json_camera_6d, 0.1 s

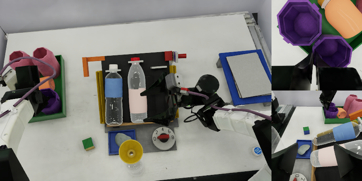R 33 49 766, -99 10 -5, -11 -89 44, 86. L -355 57 869, -45 6 89, 59 -73 35, 6. Camera 888, -2 -43 -90
{"right": {"position": [0.033, 0.049, 0.766], "rotation": [-0.002, -0.439, -0.898, -0.107, -0.893, 0.437], "gripper": 0.086}, "left": {"position": [-0.355, 0.057, 0.869], "rotation": [-0.672, -0.678, -0.298, 0.586, -0.733, 0.345], "gripper": 0.006}}

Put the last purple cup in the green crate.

{"right": {"position": [0.032, 0.049, 0.766], "rotation": [-0.002, -0.439, -0.899, -0.107, -0.893, 0.437], "gripper": 0.087}, "left": {"position": [-0.353, 0.056, 0.873], "rotation": [-0.677, -0.677, -0.289, 0.593, -0.734, 0.330], "gripper": 0.000}}
